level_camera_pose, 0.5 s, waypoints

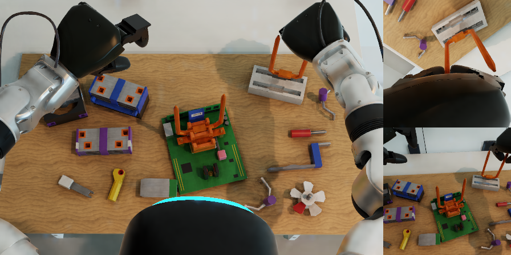R 196 719 440, 20 96 19, -71 0 71, 7, tips -29 79 132, -26 92 124, -56 40 57. L -94 634 388, 43 82 37, 65 -56 51, 27, tips 2 65 132, 5 99 134, 43 42 57. Camera 859, -1 92 38, 100 1 0
R549680360520596519429500571007t500500500i500500500m500500500 L476658347543582537565444551027t500500500i500500500m500500500

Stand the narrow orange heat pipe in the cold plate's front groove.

R543669343516595528420496560000 L477658347543582537565444551033
